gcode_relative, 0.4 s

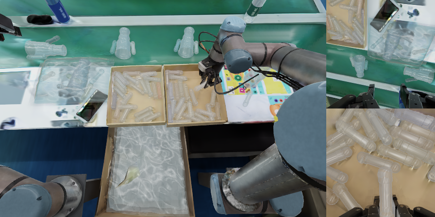R 475 -245 47, -19 9 -98, 85 52 -11, 22. L 438 381 415, 54 -9 -84, -8 98 -16, 46. Camera 86 -9 757, 35 -3 -94, -4 -100 2

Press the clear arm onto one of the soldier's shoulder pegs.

T1 G91 G1 X8.5 Y10.8 Z15.5 A13.1 B4.5 C16.3 S0.1
T2 G91 G1 X0.0 Y0.0 Z0.0 A0.0 B0.0 C0.0 S46.0
